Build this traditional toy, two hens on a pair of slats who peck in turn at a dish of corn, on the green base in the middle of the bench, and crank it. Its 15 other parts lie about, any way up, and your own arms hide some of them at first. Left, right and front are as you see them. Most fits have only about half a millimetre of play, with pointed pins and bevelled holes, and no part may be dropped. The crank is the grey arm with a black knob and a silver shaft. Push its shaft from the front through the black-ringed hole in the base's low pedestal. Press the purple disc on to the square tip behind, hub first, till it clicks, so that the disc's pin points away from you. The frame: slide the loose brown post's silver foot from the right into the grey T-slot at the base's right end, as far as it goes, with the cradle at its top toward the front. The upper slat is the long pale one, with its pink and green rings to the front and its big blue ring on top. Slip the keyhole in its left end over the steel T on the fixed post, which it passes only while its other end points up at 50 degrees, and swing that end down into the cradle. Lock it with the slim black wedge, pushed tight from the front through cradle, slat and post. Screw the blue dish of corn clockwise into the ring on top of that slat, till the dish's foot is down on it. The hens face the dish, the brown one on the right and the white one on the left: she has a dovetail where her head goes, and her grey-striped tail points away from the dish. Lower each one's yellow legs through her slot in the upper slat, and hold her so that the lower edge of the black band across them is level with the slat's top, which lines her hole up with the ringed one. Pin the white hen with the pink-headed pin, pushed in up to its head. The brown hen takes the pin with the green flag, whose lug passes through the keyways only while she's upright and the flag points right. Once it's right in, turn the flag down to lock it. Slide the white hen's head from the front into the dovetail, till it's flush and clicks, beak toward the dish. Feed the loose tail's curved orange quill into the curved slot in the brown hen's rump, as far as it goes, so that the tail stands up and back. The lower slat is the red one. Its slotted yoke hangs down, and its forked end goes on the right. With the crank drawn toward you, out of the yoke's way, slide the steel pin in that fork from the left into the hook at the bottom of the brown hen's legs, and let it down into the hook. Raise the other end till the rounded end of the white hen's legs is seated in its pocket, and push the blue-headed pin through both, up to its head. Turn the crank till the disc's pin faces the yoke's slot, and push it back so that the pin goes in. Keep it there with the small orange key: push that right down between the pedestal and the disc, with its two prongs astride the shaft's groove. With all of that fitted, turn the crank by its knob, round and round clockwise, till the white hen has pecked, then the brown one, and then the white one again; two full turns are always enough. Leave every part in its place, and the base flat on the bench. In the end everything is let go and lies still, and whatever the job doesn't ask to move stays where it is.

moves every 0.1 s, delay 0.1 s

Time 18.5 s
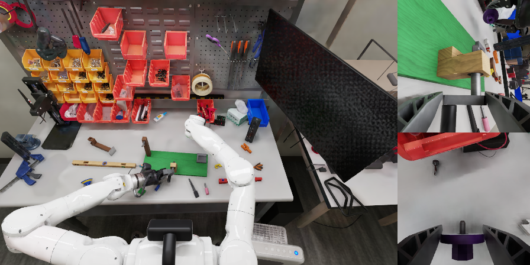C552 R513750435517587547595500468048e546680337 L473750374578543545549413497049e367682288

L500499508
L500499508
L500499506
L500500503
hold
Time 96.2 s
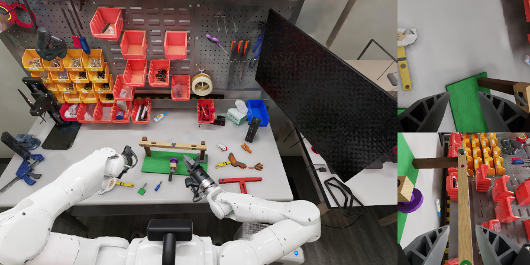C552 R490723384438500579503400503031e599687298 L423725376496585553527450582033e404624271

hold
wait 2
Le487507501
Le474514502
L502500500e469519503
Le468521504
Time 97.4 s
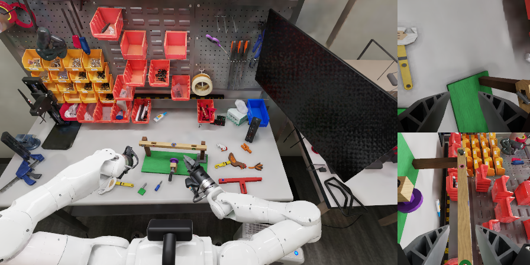C552 R490723383438500579503400503031e599687298 L424725376496585553528450582033e387636274

L497498501
L498499501
hold
hold
hold
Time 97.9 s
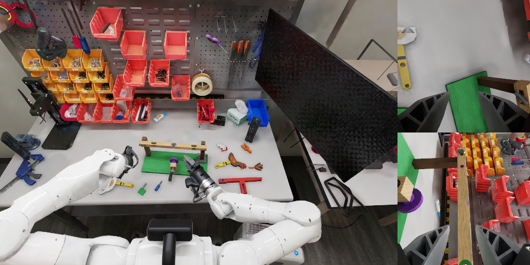C552 R490723383438500579503400503031e600687297 L424725376496585553527450582033e384639275

R514500497 L513504496499504503500
R529500493 L526509492499508506500
R539501494 L534512488498510507500
R525500497 L522509491498506504500
R525499503 L522508492498506504500
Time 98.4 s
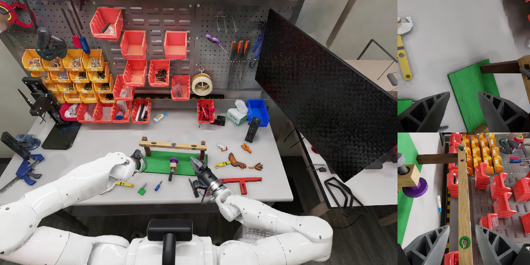C552 R500723381438500578503400503031e604689283 L433728373495585552538453580033e388636279

R529499506 L528510491498507506500
R540500511 L534513488498509507500
R526500507 L522509492499506505500
R525499512 L522509492499506504500
R527499516 L529510491498507505500
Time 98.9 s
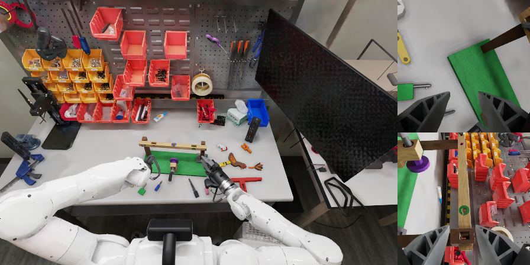C552 R512723383438501578503400503031e606692270 L445732370493586551550459576033e397631287

R536499523 L534513488497509507500
R523499515 L522508493499506505500
R521499518 L522507494499506504500
R523499523 L528509491498507505500
R529499530 L534511489498508507500
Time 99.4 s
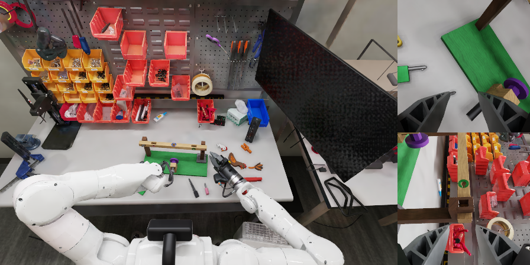C552 R524723391437501578502400503031e606692269 L458736365491587549562467571033e408628294

R519499520 L522508493499506504500
R508499509 L522508493499506504500
R501498502 L528510492498507506500
R501498502 L535512489498509507500
R501498502 L522507493499505504500
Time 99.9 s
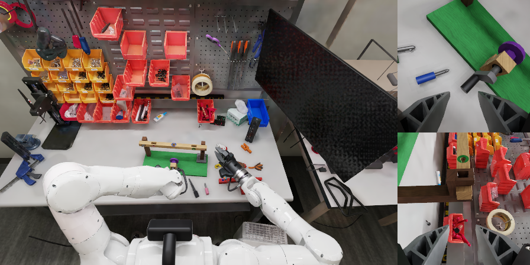C552 R530724397438501578502400502031e606691273 L471741361488587548573475563033e423627302

R501499502 L521507493499505504500
L528509492498507505500
L535512489498509506500
L522507493499505504500
L521507492498505504500
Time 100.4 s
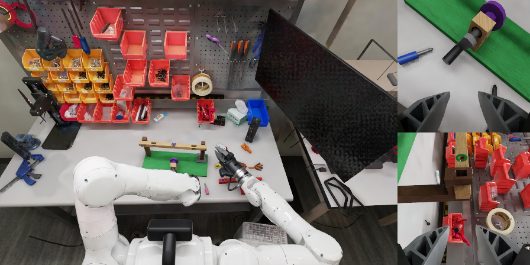C552 R530723397438500579503400503031e606691273 L484746357486587547582483555033e439628306

L527509491498507506500
L533511490498509506500
L523507494499506504500
L518505496499504503500
L517505495499504503500
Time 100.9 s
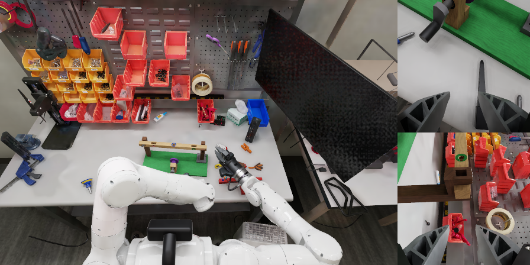C552 R530723397438500579503400503031e606691273 L496750353483587546588492546033e452631307

L517505495499504503500
L513504496500503502500
L511504497500503502500e506508508
L509503497500503502500e503509510
L509504496
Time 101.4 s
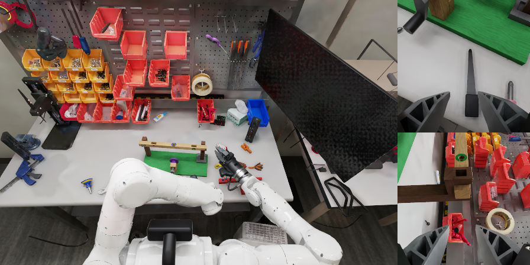C552 R530723397438500579503400503031e606691273 L502752351482586547591497541033e458634308

L508503497499501501500
L507502498499502501500
L507502498500502501500
L504501499e501505506
L502500499e499505506
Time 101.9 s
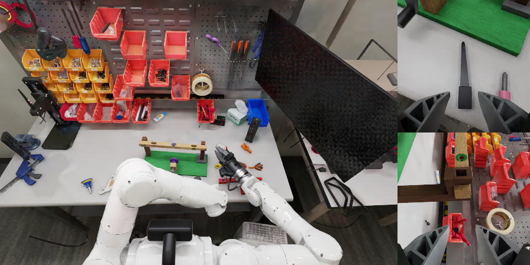C552 R530723397438500579503400503031e606691273 L506753350482587547592499538033e461636309

hold
hold
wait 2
L500508502
L500514503
L499516502
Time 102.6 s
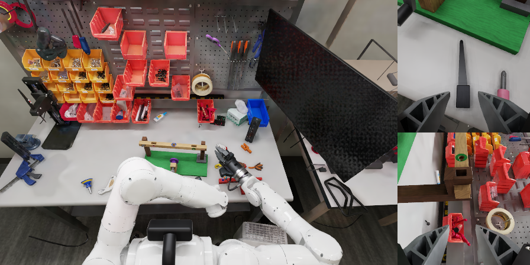C552 R530723397438500579503400503031e606691273 L506755350482587547592499538033e461638311

L499511502
L499509502e499511512
L499509502e498512514
L499510498
L500508499
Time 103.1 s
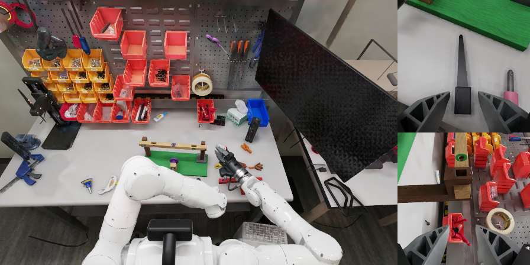C552 R530723397438500579503400503031e606691273 L506760351482586547592499538033e462642316

L500508501
L499507502
L499504501500500501467e499507507
L499502501500500501467e498506506
L501502499499500500481
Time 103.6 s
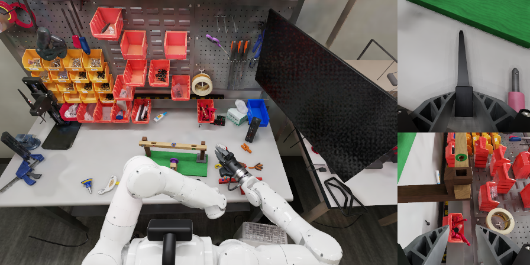C552 R530723397438500579503400503031e606691273 L506762351481586547592499538020e462644318

L501501499500500500481
L500501499500501500481
L500501498
hold
hold
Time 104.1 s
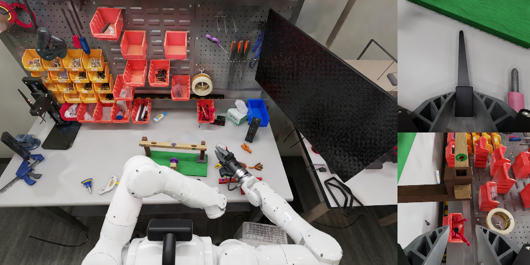C552 R530723397438500579503400503031e606691273 L506762351481586547592499538020e462645318

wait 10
R500488500
R500476500
R500460499 L501488499
R499454499 L502474499500501499490
R499468499 L513471506503505493490e478487498
